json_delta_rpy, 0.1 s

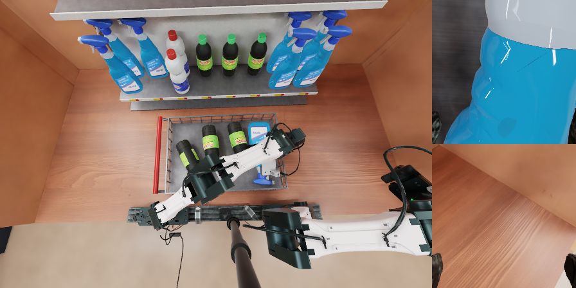R 98 -503 314, 51 -63 -58, -78 -62 -1, 93. L 253 -164 63, 20 2 -98, -11 99 0, 93. Camera 64 27 792, 30 1 -95, -2 -100 -1

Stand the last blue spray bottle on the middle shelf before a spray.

{"left": {"position": {"x": 2.3, "y": -0.1, "z": -0.9}, "grip": 1.00}}
